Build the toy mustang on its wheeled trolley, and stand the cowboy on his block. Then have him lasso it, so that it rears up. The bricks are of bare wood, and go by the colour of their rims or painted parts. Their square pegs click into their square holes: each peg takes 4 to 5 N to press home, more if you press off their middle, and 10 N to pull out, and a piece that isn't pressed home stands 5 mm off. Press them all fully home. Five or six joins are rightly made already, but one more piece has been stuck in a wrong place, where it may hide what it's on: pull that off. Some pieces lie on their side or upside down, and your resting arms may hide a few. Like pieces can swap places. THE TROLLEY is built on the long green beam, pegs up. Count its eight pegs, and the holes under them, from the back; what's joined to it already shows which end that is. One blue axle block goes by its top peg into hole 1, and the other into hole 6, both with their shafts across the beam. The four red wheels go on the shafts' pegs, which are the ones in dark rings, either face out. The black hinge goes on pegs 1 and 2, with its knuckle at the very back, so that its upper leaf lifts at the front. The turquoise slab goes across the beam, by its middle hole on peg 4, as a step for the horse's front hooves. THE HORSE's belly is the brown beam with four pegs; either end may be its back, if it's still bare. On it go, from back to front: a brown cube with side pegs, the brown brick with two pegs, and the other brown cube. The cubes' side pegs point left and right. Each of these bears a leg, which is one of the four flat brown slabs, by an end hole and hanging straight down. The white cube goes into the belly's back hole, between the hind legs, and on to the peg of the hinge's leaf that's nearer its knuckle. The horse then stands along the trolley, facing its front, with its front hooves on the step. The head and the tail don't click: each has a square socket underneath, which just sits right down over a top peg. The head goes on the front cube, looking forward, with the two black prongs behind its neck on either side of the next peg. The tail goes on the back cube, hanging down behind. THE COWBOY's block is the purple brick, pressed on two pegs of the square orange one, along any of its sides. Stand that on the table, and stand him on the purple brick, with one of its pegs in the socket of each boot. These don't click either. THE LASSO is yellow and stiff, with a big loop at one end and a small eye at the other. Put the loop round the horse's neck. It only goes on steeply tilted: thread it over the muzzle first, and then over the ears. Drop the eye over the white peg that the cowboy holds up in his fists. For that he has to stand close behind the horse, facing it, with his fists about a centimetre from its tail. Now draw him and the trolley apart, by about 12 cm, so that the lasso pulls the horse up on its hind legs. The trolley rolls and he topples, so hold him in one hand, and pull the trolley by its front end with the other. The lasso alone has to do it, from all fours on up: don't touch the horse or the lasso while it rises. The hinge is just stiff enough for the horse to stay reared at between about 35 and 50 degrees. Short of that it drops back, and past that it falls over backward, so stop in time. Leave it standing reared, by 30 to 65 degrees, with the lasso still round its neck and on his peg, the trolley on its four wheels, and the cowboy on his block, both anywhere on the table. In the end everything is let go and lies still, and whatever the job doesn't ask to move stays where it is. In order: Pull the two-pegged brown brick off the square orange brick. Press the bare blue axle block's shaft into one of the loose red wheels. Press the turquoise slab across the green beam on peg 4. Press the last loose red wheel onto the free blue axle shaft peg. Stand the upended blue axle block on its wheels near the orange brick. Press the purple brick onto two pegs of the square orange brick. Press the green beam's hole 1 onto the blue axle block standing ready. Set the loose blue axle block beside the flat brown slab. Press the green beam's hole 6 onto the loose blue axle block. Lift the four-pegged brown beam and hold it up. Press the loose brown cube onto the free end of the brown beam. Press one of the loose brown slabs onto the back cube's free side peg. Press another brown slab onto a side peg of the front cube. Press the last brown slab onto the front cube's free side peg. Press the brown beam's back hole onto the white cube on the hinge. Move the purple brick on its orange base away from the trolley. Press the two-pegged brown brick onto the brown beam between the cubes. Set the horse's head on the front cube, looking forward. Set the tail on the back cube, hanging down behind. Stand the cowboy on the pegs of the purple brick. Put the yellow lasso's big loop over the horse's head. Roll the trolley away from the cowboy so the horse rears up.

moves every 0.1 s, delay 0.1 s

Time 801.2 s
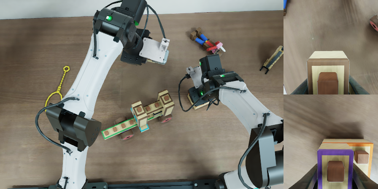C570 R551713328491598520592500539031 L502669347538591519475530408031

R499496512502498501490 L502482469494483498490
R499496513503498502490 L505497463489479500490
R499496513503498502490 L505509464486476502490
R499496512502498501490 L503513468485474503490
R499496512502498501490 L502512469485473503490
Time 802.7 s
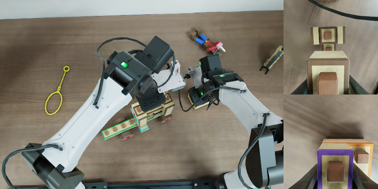C570 R551713328491598520592500539031 L508667310527595512540500408031

R499496512502498501490 L497520502499498503490
R499496512502498501490 L497518502499499503490
R499496513503498502490 L497517501499499503490
R499496513503498502490 L497517502499499503490
R499496512502498501490 L497517502499499503490
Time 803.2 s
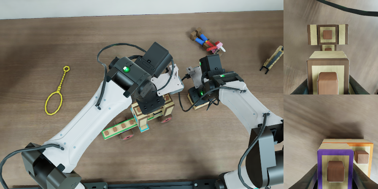C570 R551713328491598520592500539031 L508673310527595512541500409031

R499496512502498501490 L497516502499499503490
R499496513503498502490 L497513502499499503490
R499496513503498502490 L497510502499499503490
R499496512502498501490 L498508502
R499496512502498501490 L498508502
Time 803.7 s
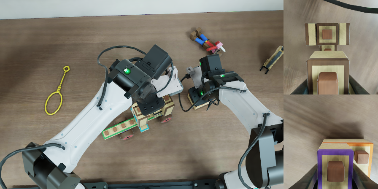C570 R551713328491598521592500539031 L508675310527596512542499409031

R499496513503498502490 L498508502
R499496513503498502490 L498508502
R499496512502498501490 L498508502
R499496512502499502490 L498508502
R499496513503499502490 L498508502
R499496512503498502490 L499507502
R499496512502498501490 L499506502
R499496512502499501490 L500505501
R499496512502499501490 L500505501
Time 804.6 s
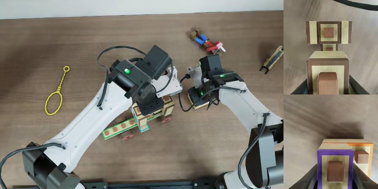C570 R551713328491597521592500539031 L507676310525596512542500409031

R499496512503499502490 L500505501
R499496512502498502490 L500505501
R499496512502498501490 L500505501
R499496512502499501490 L500505501
R499496512502499501490 L500505501
R499496512503499502490 L500504501
R499496512503498501490 L500504501
R499496512502498501490 L501504501
R500496512502499501490 L501504501
R499496512502499501490 L500503501
R499496512502498502490 L500504501
R499496513503499502490 L501503501
R499496512502499501514 L501508501
R500496512502499501512 L501513501
R499496512502499502510 L501515500
R499496512503498502500 L500514499
R502481513504499502500 L501508499
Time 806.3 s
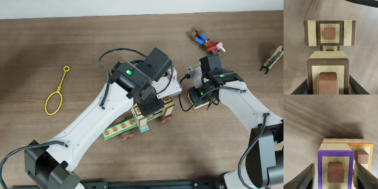C570 R551713328491597521592500539042 L507679310525596512542500409031

R504467512506500502500 L500504499
R506453514508501502500
R506441519512501502500
R518449525515506502500
R531463527516511501500
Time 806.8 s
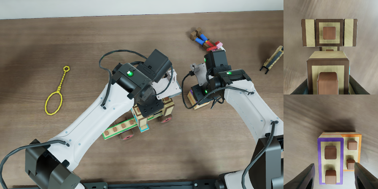C570 R553704328492597522593500537042 L507681310525596511542500409031

R532476523512512500500
R535484522511513499500
R538489522511515499500
R536491518510514499500
R537496513508516498500
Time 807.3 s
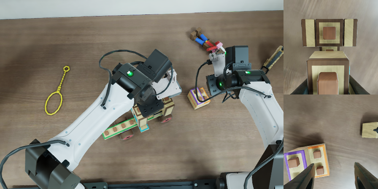C570 R567699336497593538598496518042 L507681310525596511542500409031

R540496514509517498500
R536495513508515498500
R539497513507516498500
R541499514508517498500
R537501512506515499500
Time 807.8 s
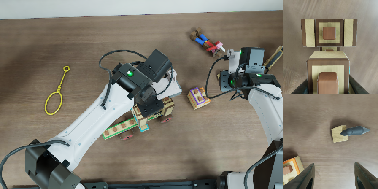C570 R579699340505589546600494500042 L507681310525596511542500409031

R539506510505516499500
R541509513505518499500
R537508510504516499500
R539507510504517499500
R542503513506518499500
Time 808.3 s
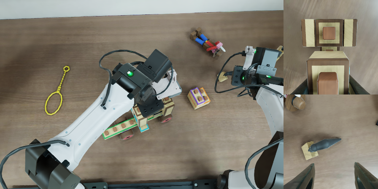C570 R592700345516584552598494480042 L507681310525596511542500409031

R538503512506516499500
R540501514506517499500
R544498517508518498500
R540497516507516498500
R544492518509517497500
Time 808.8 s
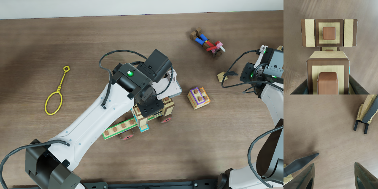C570 R606704348528580553591496458042 L507681310524596511542500409031

R545487522511517497500
R544487522511516497500
R538493520508513497500
R531497520506510498500
R528498519505508498500
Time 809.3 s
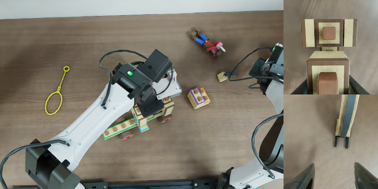C570 R616705353537575554583499445042 L507681310524596511542500409031

R526497518505506497500
R524494517505505497500
R522493515504505497500
R521493515504505497500
R521493515504504497500
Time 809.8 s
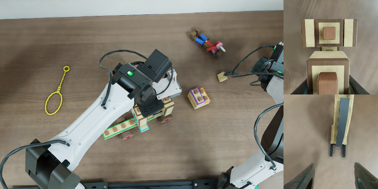C570 R621708356539575554580500440042 L507681310524596511542500409031

R521493515504504497500
R521493514504504497500
R519491513504504497500
R517490511504503497500
R516490510504503497500
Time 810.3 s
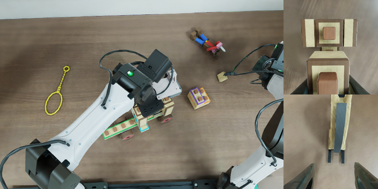C570 R623709357540574554579501439042 L507681310524596511542500409031

R515490510504502497500
R514491509503502497500
R514491509503502497500
R514492508503502498500
R514492508503502498500
R514491509503502497500
R513492509503502497500
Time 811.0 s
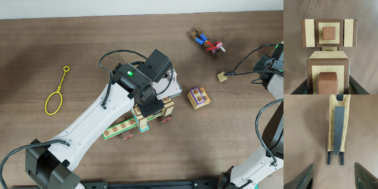C570 R623709358541573554579501439042 L507681310524596511542500409031

R513492509503502498500
R513492508502502498500
R512492508502502498500
R513492509502502498500
R513492508502502498500
R513492508502502498500
R512492508502502498500
R512492508502502498500
R512492508502502498500
R512492508502502498500
R512492508502502498500
R511494506502502498500
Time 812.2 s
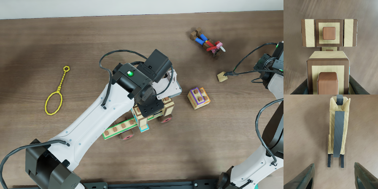C570 R624707359542572555579502438042 L507681310524596511542500409031

R508498503
R504500501
R503499502
R502498502
R502498502
R506503506 L502499500501501499490
R510509509 L504499500
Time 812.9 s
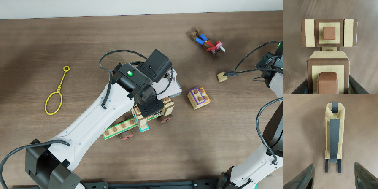C570 R626707360543572555578501437042 L507681310525596511542500409031

R513515513 L503499500
R513516514
R511514515
R509509514
R506504510
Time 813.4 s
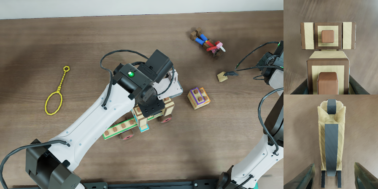C570 R631714364544572553577501436042 L508681310525596512542500409031

R506502509
R505502509
R505503510
R505505509
R505505509
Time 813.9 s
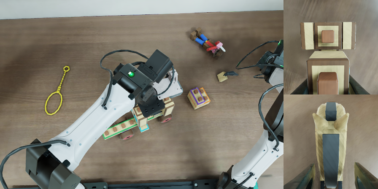C570 R632716366544572553576501436042 L508681310525596512542500409031

R505505509
R503502508501497499500
R501500506501497499500
R501498505501497499500
R501498505501497499500
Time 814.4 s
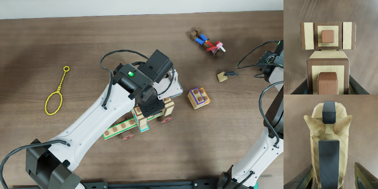C570 R634718367544572553576501435042 L508681310525596512542500409031

R501498505501497499500
R500499505501497499500
R500499505501497499500
R500500504
R500500503
R500499503
R500499503
R499499503
R499499503
R499499503
R499499503
R499499503
R499500503
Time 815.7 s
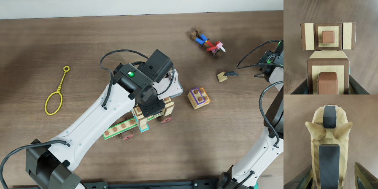C570 R634718368545571554577500436042 L508681310525596512542500409031

R499500502
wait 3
R499500501 L499502499
R499500502 L498503499
R499500502 L498504498
L497504497
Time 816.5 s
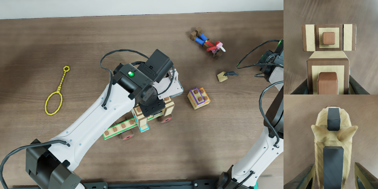C570 R634718368544571555578501437042 L509680311526596513542501409031

L496504497
L496504496
L496504496
L496504496
L496504496
L496504496
L496504497
L497502497
L498500498
